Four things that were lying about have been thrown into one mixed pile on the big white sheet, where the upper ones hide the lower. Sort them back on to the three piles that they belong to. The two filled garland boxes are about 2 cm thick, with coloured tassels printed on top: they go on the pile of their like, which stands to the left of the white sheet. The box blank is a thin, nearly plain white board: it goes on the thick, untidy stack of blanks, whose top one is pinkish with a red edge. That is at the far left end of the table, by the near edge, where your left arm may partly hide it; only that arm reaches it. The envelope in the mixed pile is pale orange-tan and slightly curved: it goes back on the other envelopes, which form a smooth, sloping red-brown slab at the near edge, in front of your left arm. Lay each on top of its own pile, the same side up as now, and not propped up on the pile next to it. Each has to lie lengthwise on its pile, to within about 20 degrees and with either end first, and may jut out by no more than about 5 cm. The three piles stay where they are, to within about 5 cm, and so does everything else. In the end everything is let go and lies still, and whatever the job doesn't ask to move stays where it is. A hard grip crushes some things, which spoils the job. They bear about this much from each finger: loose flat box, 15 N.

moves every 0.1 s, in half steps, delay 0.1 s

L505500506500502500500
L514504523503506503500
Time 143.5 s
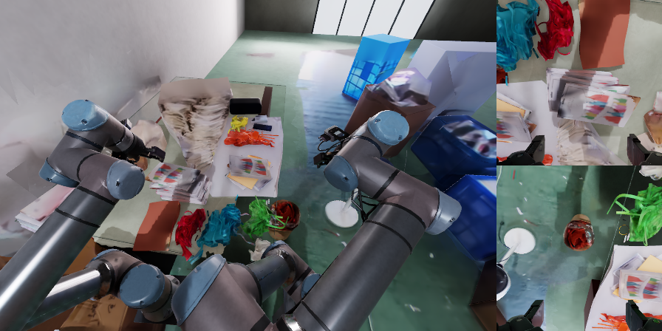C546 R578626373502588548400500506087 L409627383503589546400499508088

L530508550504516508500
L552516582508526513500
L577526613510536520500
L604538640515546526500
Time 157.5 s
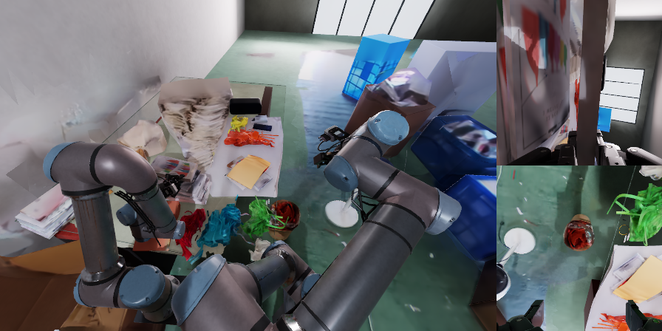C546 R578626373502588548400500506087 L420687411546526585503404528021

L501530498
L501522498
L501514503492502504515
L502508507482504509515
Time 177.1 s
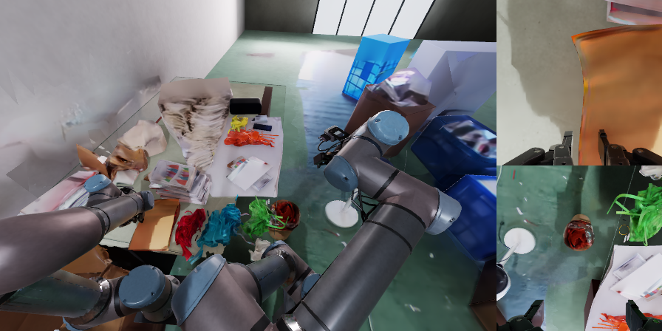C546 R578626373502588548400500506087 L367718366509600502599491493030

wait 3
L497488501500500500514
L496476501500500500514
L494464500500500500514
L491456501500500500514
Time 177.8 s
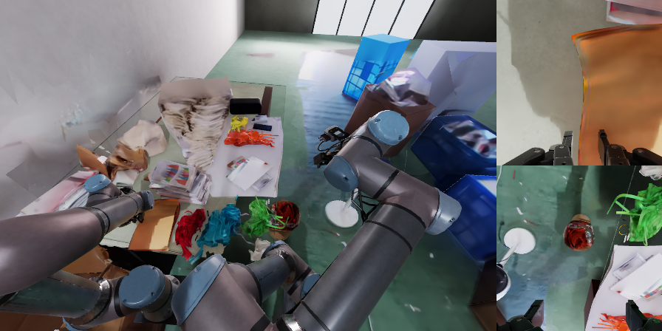C546 R578626373502588548400500506087 L367717366509600502599491493036

L493460502
L493460502500500500511
L493458502500500500511
L491454501500500500511
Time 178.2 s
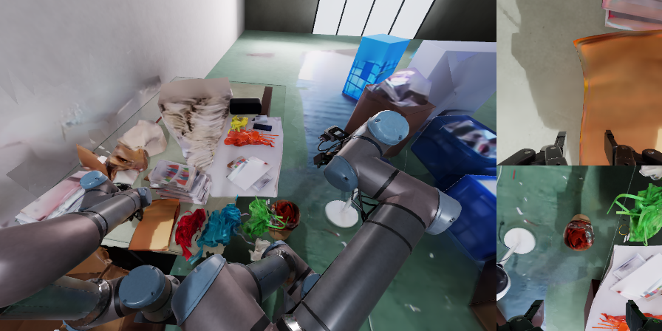C546 R578626373502588548400500506087 L366712366509600502599491493044

L491452501500500500511
L491450501
L491450501
L491448501
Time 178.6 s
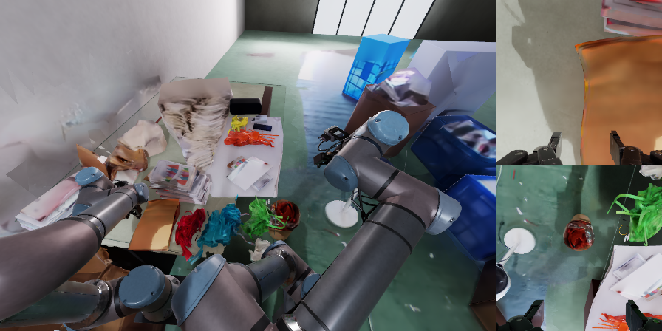C546 R578626373502588548400500506087 L365707366509600502599491493055

L491452501
L494464500
L496476501
L497486501
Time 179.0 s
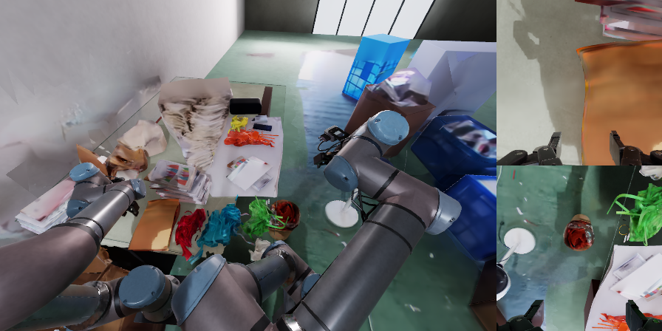C546 R578626373502588548400500506087 L364701366509600502599491493055

L497492501
L499496502
hold
hold
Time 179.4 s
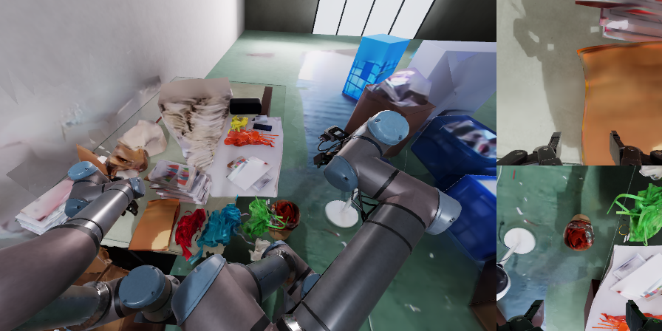C546 R578626373502588548400500506087 L364700366509600502599491493055

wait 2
R501500503
R506502514501504503500
R513502531500506506500
R521506553501512509500
R528510576502516513500
R533516601503520518500
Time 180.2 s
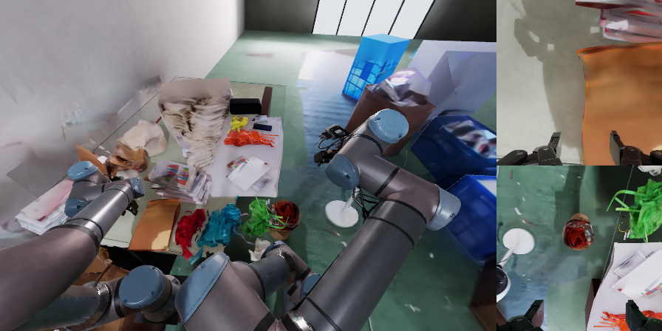C546 R579626376502588548400498508087 L364700366509600502599491493055

R534524624503524522500
R533536647504528527500
R528550669503532530500
R520566687504534533500
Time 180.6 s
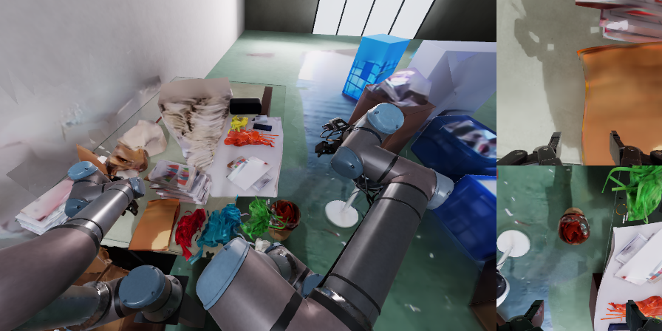C546 R583629390499587549402489517087 L364700366509600502599491493055

R507584702503538537500
R493602714501538538500
R474622720500540540500
R454640725499540542500
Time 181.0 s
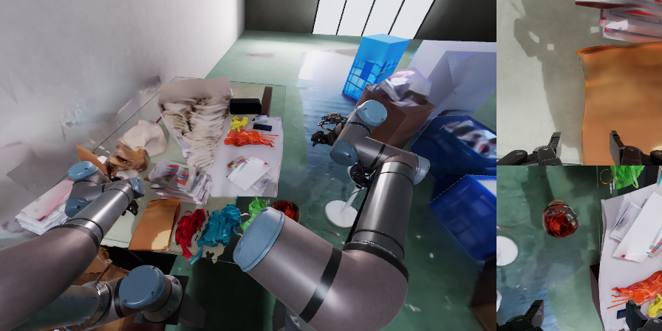C546 R585638413494586551409475532087 L364700366509600502599491493055

R458614671498532533500
R442628668498532533500
R426642665495532534500
R406664671494534538500
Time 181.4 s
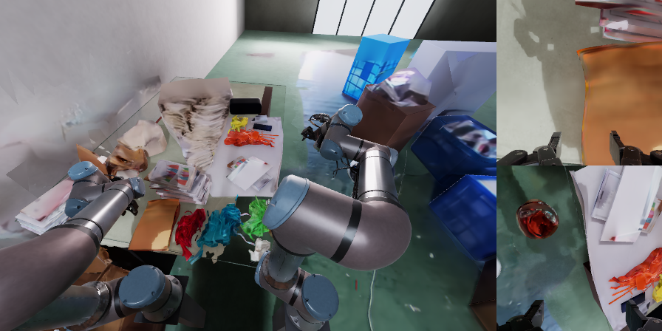C546 R580653437489585551419462545087 L364700366509600502599491493055

R420634634497526530500
R406648632494528532500
R394658624494528532500
R378674621493530534500
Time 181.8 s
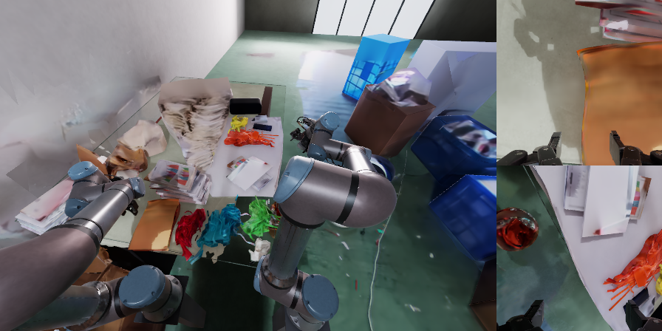C546 R570670455483584551431453555087 L364700366509600502599491493055

R365686614491530535500
R359686600492530533500
R363678582490526530500
R372664564491524529500
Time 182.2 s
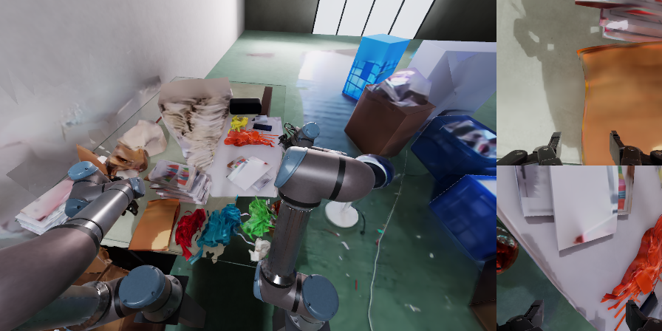C546 R553694470477583551448445566087 L364700366509600502599491493055

R388642548492520525500
R409616536494516519500
R432584522496512513500
R456554513497508510500
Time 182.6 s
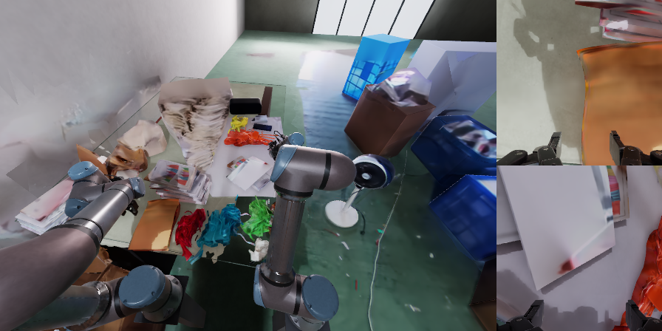C546 R541709475474582550458443571087 L364700366509600502599491493055

R474532509498504506500
R488516505
R493508502
R497504501
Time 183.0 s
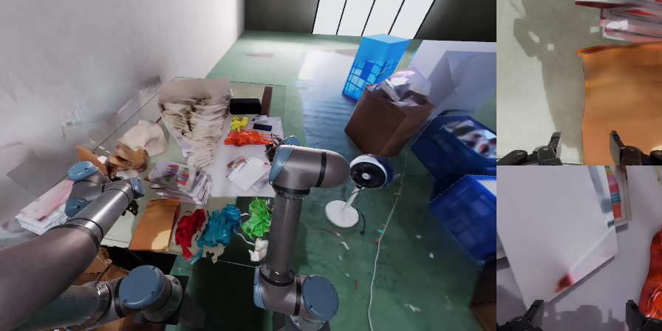C546 R537714476473582550461443572087 L364700366509600502599491493055

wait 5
R500502500
R500506500
R500508500
R500510500
R500510500
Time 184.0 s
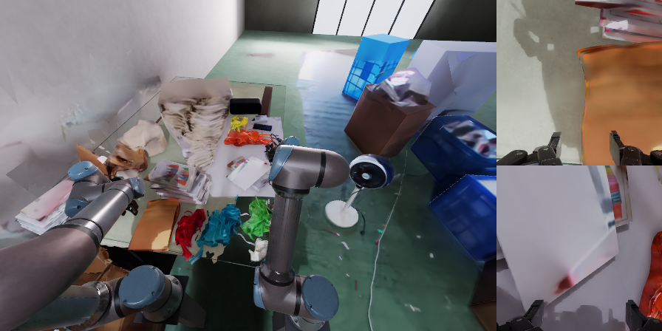C546 R537715477472582550461443572087 L364700366509600502599491493055

R500510500
R500510500
R500510500
R500508500
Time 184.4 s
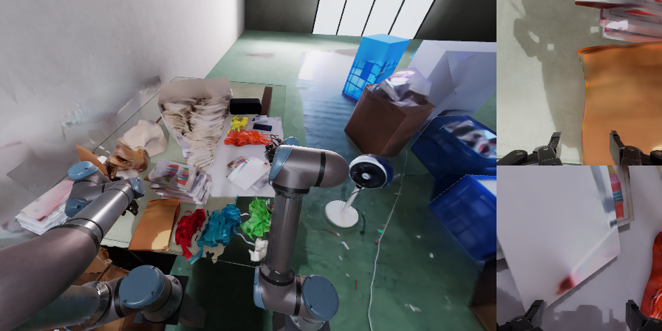C546 R537716477472582550461443572087 L364700366509600502599491493055

R501508498
R501508498
R501508498
R501510498
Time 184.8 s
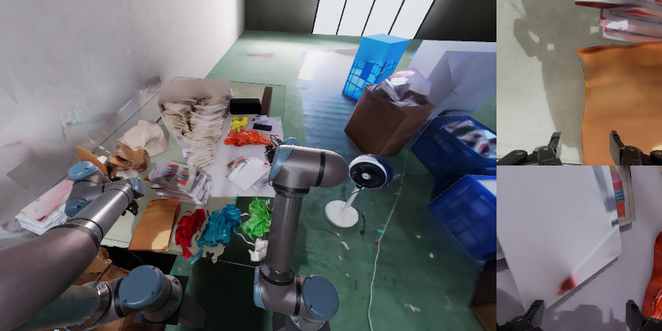C546 R537717477472582550461443572087 L364700366509600502599491493055

R501512498
R501510498
R501508498
R501506498
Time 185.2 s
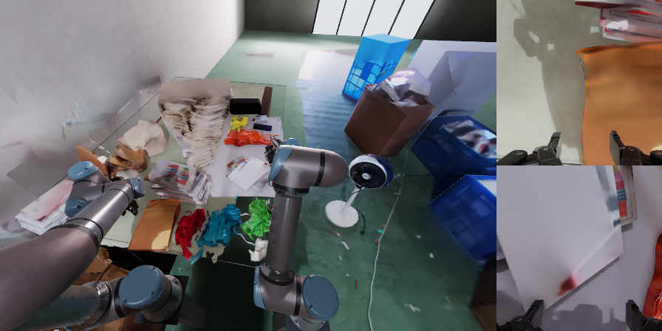C546 R537718477472582550461443572087 L364700366509600502599491493055

hold
hold
hold
hold
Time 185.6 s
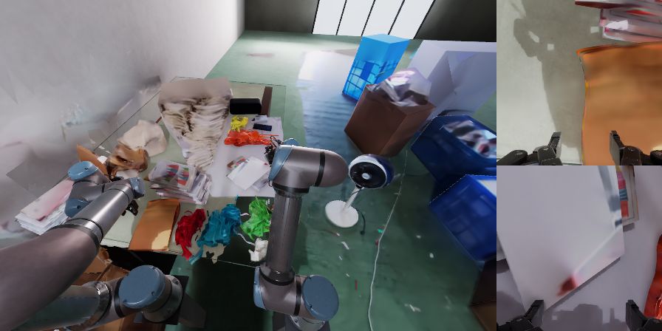C546 R537719477472582550461443572087 L364700366509600502599491493055

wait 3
R500502500
R500504500
R500506500
R500508500
R500508500
R500508500
R500506500
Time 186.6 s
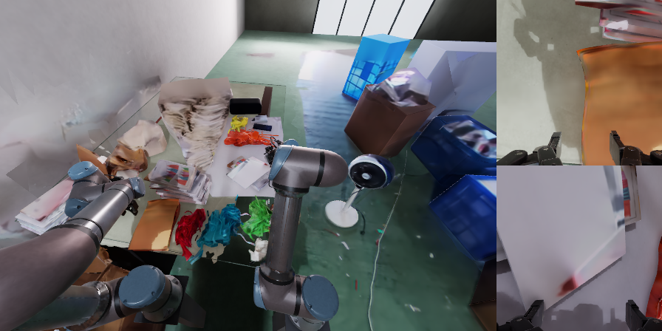C546 R537720477472582550461443572087 L364700366509600502599491493055

hold
hold
hold
hold
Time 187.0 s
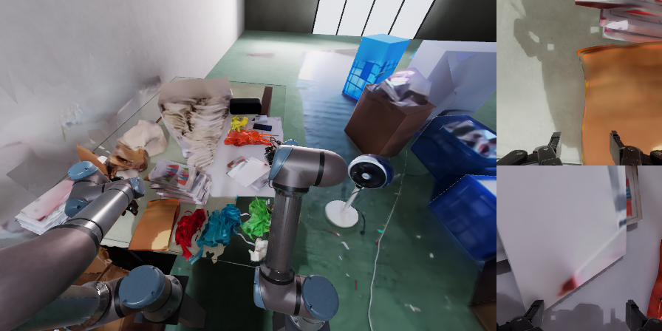C546 R537720477472582550461443572087 L364700366509600502599491493055

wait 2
L502498501
L513494506499498504500
L527488513500494506500
L547480523499488510500
L566474529500484515500
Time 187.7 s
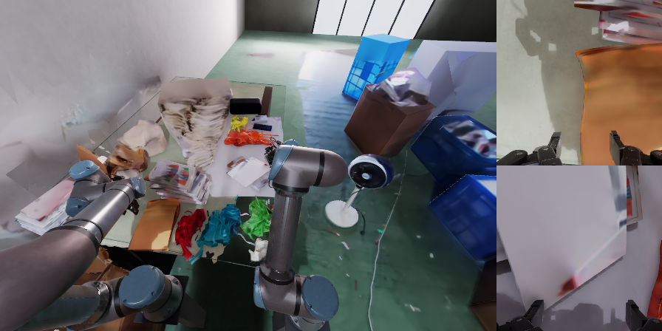C546 R537720477472582550461443572087 L365699367508600502600492494055

L583466535503480518500
L599460540504476520500
L609456541508472521500
L618454540512470521500
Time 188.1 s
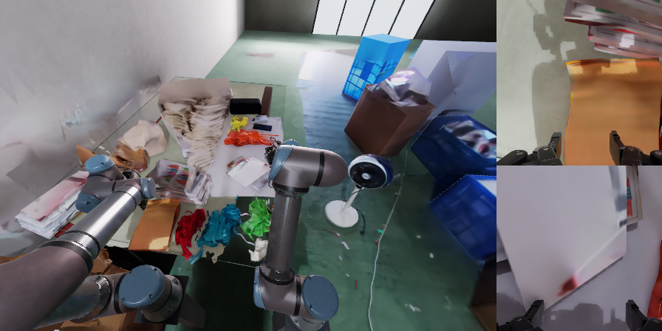C546 R537720477472582550461443572087 L375695372501600503600499502055

L621452536517470520500
L620452532520470517500
L615454526523472514500
L607456521524474510500
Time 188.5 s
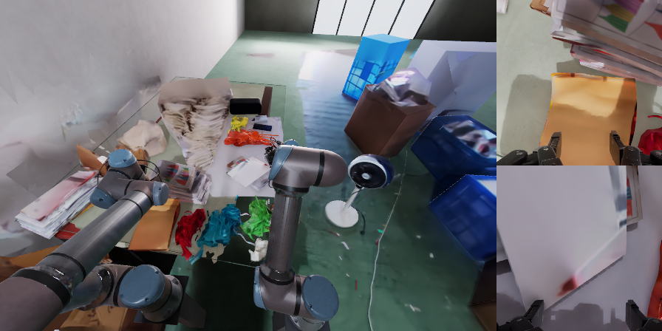C546 R537720477472582550461443572087 L389689376492599509599507515055

L594462515523476507500
L579470510520480504500
L556478507514486502500
L537486503508490501500
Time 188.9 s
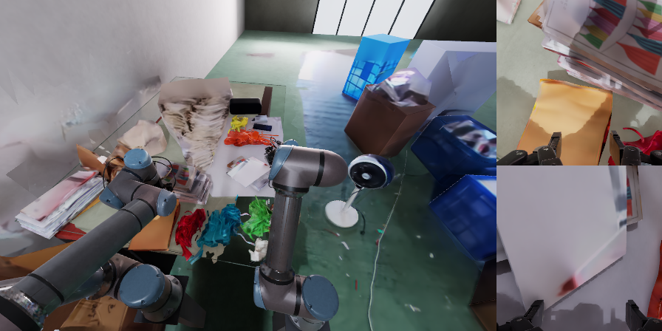C546 R537720477472582550461443572087 L400685379487598518596508525055

L521494500504496501500
L511498499
L504500499
hold
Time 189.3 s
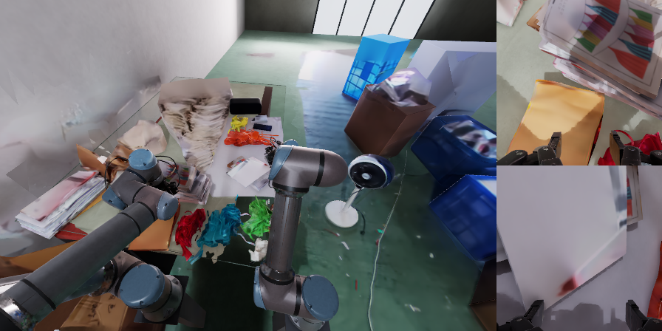C546 R537720477472582550461443572087 L404683379486597520596508528055

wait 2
L503502503502498501500
L510506514504496499500
L523510533508492501500
L539514554515486499500
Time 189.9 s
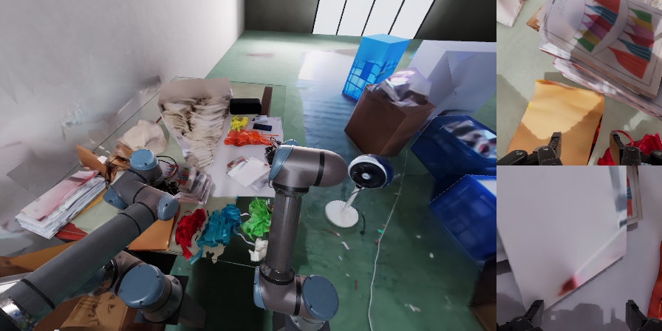C546 R537720477472582550461443572087 L404683380486597520595508529055

L558520575520482498500
L580526593527476496500
L600532607532472493500
L620538616537468491500
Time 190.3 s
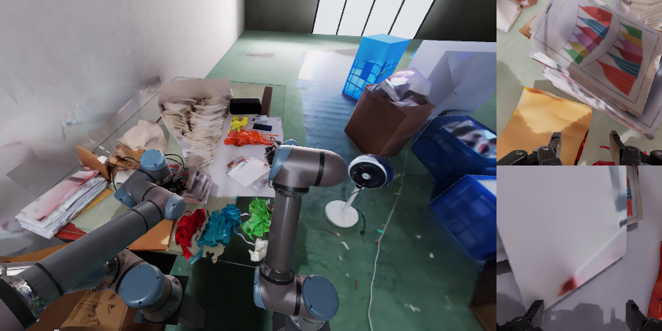C546 R537720477472582550461443572087 L411686388485595526593505536055

L641542618540464486500
L660546618546462481500
L677550611548460473500
L691552599550458468500
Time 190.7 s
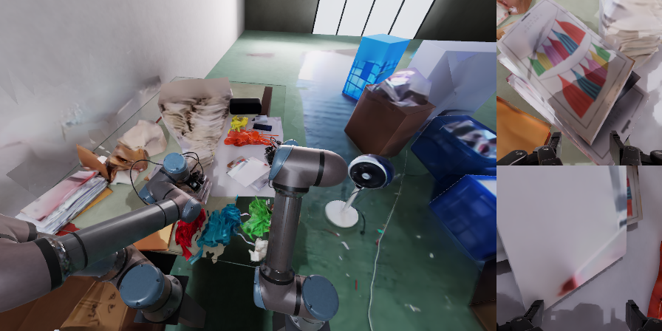C546 R537720477472582550461443572087 L427690402484591540587494549055

L700554585551458459500
L706556566551458453500
L706554547550460449500
L703554529547462444500
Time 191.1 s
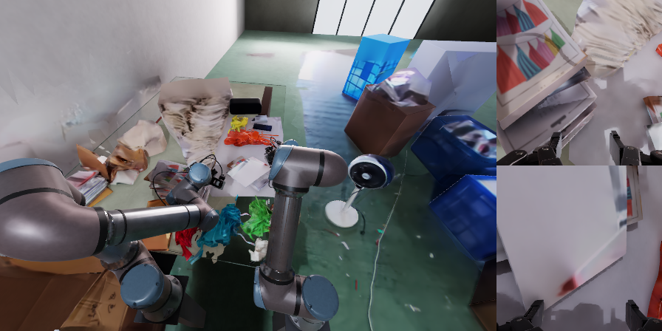C546 R537720477472582550461443572087 L453698414490581558573466560055

L694552511544464441500
L684548496540466439500
L669546483536470438500
L652542471532472439500
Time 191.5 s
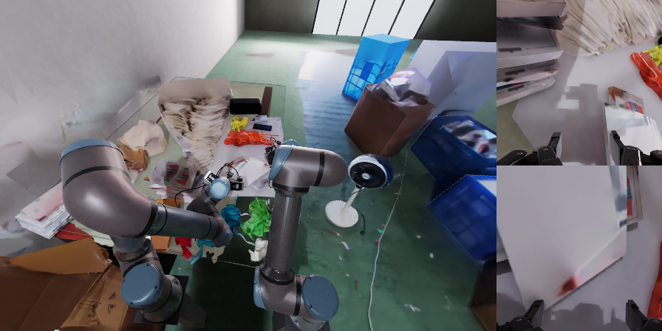C546 R537720477472582550461443572087 L474703416498572569555443561055

L633536465527476441500
L613532462521480446500
L593526465517484453500
L571520468512488462500
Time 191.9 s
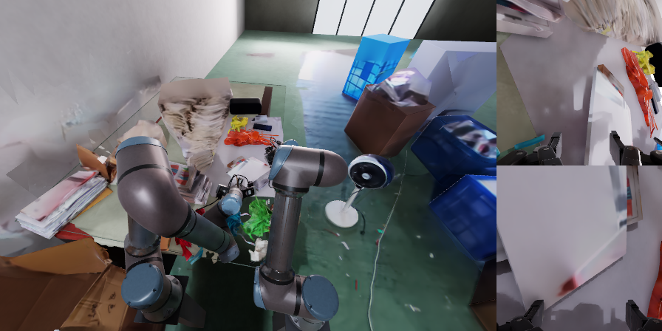C546 R537720477472582550461443572087 L492708411507562579530424557055

L550514476509492471500
L530510484505494483500
L518506491503496490500
L508504496
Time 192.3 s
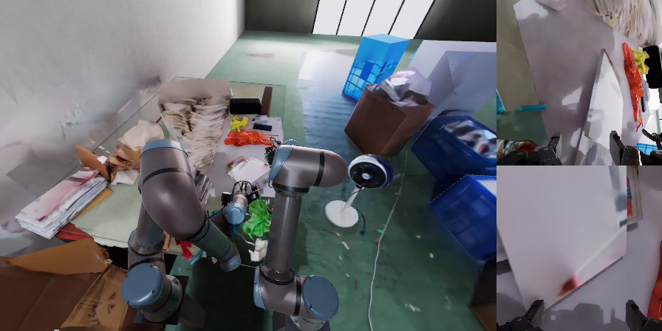C546 R537720477472582550461443572087 L498710409511558581520419555055

L504502499
hold
hold
hold
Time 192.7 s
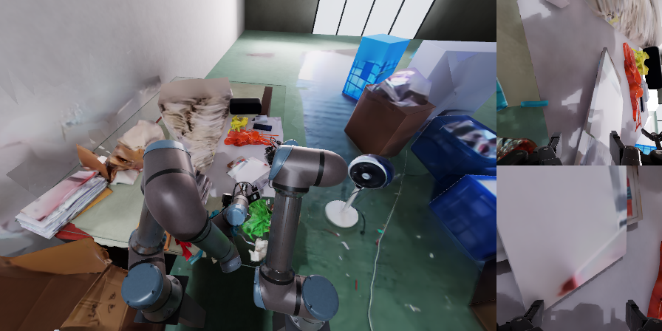C546 R537720477472582550461443572087 L499710408511557581519419555055

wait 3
L501504511500500500491
L504510520500502500491
L507514532500502500491
L507518538
L508518540
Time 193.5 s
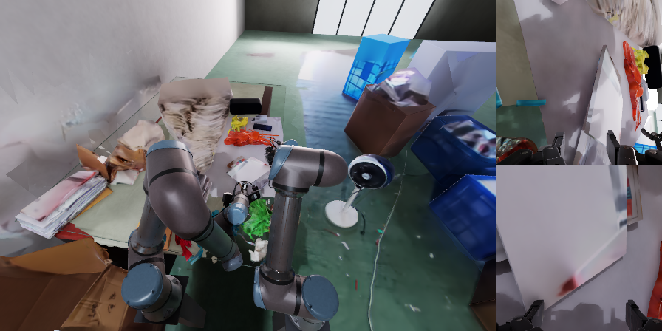C546 R537720477472582550461443572087 L499711410511557581519419555047

L508518542
L507518544
L507516544
L506516546
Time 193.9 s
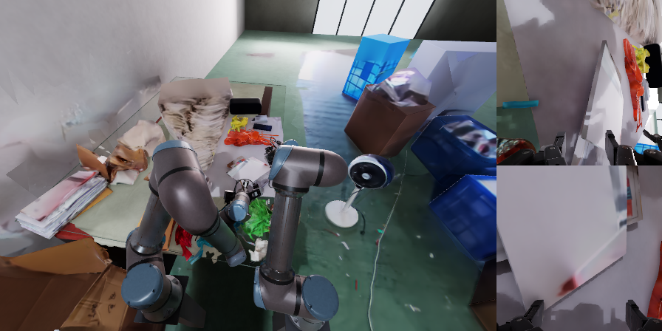C546 R537720477472582550461443572087 L500713415512557581519419555046

L506514542
L505514544
L505516544
L504514539
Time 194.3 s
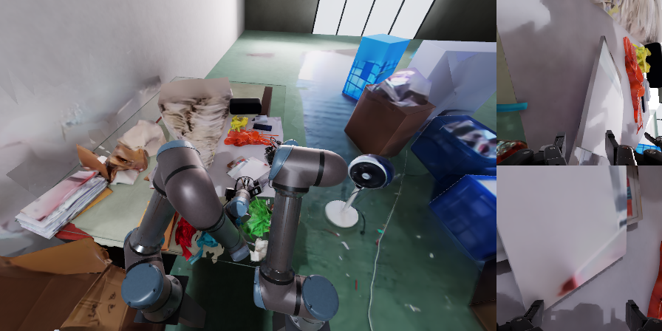C546 R537720477472582550461443572087 L501715421512557581519419555046

L504512533
L502510526
R501492498 L503494522504500501492
R503486497 L502480520509500499492
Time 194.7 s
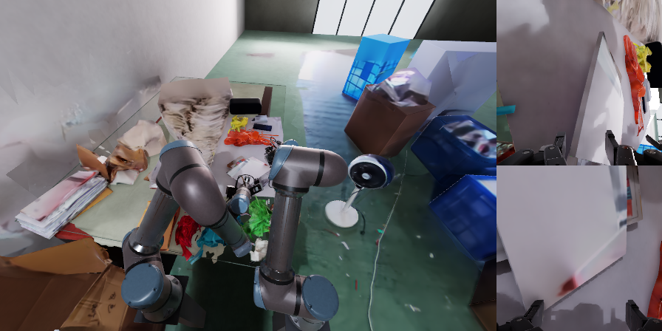C546 R537720477472582550461443572087 L502716425512557581519419555046

R504478495 L503468518513502498492
R504480493 L502470513513502498490
R505476491 L501464511515502499491
R506472489 L501462511518502497493
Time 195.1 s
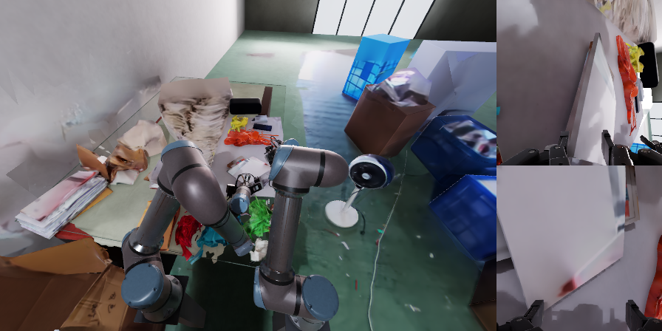C546 R537718476473582550461443572087 L502713427512554584519416551038

R505474491 L501466509515502499493
R512476487498498499494 L502468507513502498488
R521480481495498496494 L502470507513502498492
R526482477493498496494 L503470505511502497493
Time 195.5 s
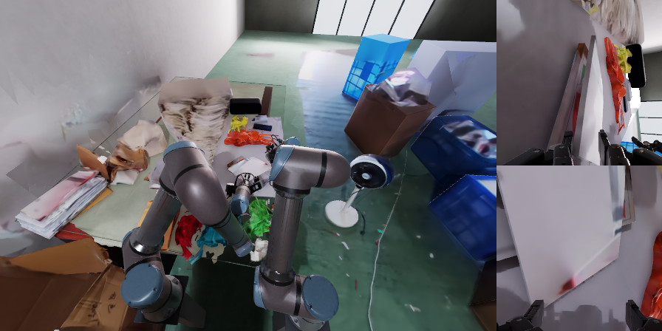C546 R538715475473582550461443572087 L503709428514547587518413545031

R529484476493498496490 L503472505511502497493
R534484473493498496491 L503472505511502497493
R534484473493498496493 L502472507511502497494
R536484472491498495493 L502472507511502497495
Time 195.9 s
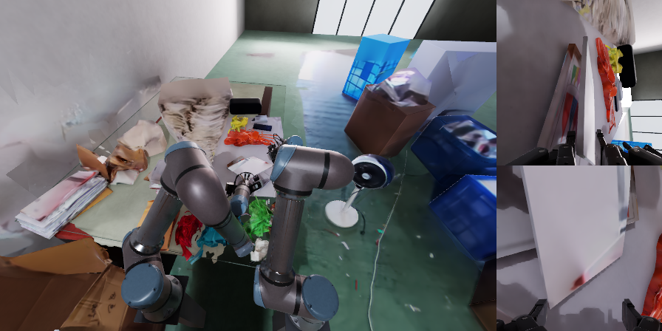C546 R541713472474584548460446573080 L503705429515544589517410541024

R534484473491498495500 L502474507509502499495
R536484472491498495493 L501472509507502498494
R536484472491496495494 L501470511507502498495
R536484472491496495494 L500466513505502497495
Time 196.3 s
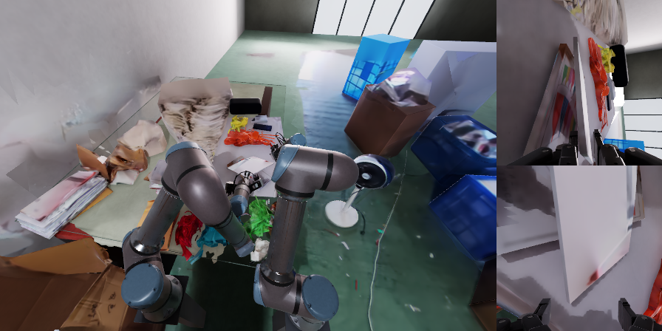C546 R546711469475586544458449575074 L503702430516540590517409537019

R534486473493496496490 L500464515505502497495
R534486471493498496492 L501472511504502499493
R536484472493498496494 L499480508503502499494
R536484472493498496494 L501488504502500501494
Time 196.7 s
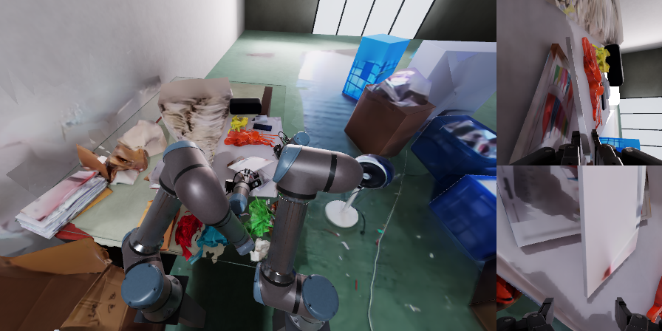C546 R550709466476588541456452576067 L503699431517538591517408535014

R534484473493498496500 L499492502500500500494
R533486475493498496493 L500488500503500499500
R531488476492498498493 L498484499
R528488477492498498493 L499482497504500499500
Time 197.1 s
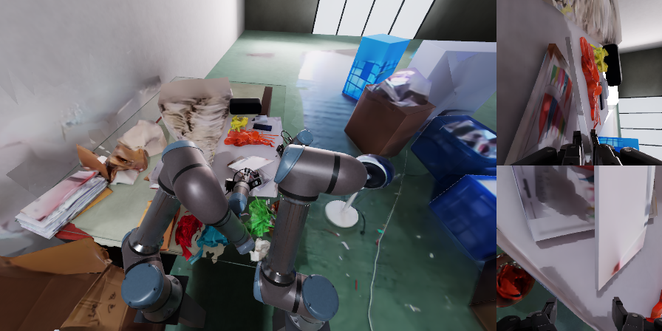C546 R554707463477589539454455577062 L503698431517537591517408535011

R526490479492498498490 L499480497
R523490482495498496500 L499480496504500499490
R521488486 L499482496
R518490489497498497500 L499484496504500499490
